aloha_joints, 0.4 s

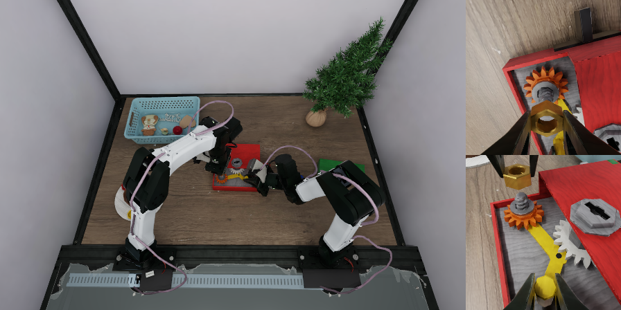R joints 29 99 27 37 -34 -21, 279 -41 50, 33 82 -47, 93 -37 0, 15. L joints -40 115 95 -69 1 -112, 292 58 92, 0 -1 -100, 96 -29 0, 24. Camera -168 -8 952, 52 2 -85, 0 -100 -2
[-0.698, 2.013, 1.664, -1.209, 0.017, -1.962, 0.26, 0.508, 1.722, 0.477, 0.654, -0.590, -0.371, 0.16]

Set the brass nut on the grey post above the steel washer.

[-0.707, 2.019, 1.644, -1.189, 0.017, -1.966, 0.22, 0.508, 1.722, 0.477, 0.654, -0.590, -0.371, 0.12]
